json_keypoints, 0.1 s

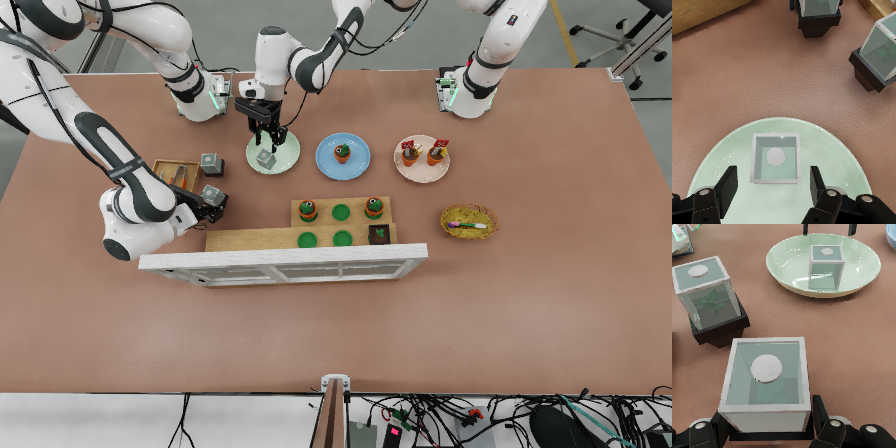R 426 -403 46, -66 29 -69, 40 92 0, 67. L 234 -234 83, 44 -24 -87, -49 -87 0, 64. Camera 823 26 935, -33 -2 -94, 0 100 -2
{"right": {"points": [505.4, -437.2, 128.6, 408.5, -442.3, 45.7, 443.5, -362.8, 45.4]}, "left": {"points": [181.6, -205.1, 187.0, 213.5, -270.8, 83.0, 254.6, -197.7, 83.2]}}

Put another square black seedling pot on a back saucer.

{"right": {"points": [505.5, -437.1, 128.5, 412.9, -432.5, 45.5, 439.3, -372.3, 45.4]}, "left": {"points": [181.7, -205.1, 187.1, 213.5, -270.8, 83.0, 254.6, -197.6, 83.2]}}
